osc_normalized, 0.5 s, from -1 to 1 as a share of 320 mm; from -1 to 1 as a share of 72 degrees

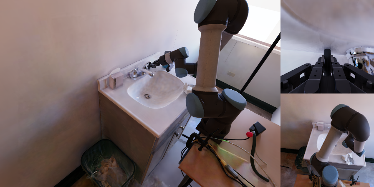R 593 -145 33, 74 19 -64, -26 97 0, 11. Camera 28 716 626, 44 -61 -65, -74 -66 12

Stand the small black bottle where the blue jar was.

[-0.023, -0.048, 0.005, 0.000, 0.000, 0.000, 1.00]
